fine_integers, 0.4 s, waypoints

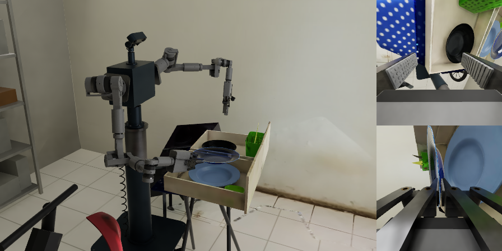R 481 -324 145, 38 87 -32, -12 -29 -95, 3. L 455 262 198, 5 -43 -90, 12 -89 44, 79. Camera 939 -1738 866, -32 88 -34, 94 34 0
48073,-32411,14456,-18637,3809,-2855,292,45517,26216,19815,26858,1734,259,7884

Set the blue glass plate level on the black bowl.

43802,-17212,14871,-18551,4881,-3555,0,45500,26216,19800,26863,1737,251,8035
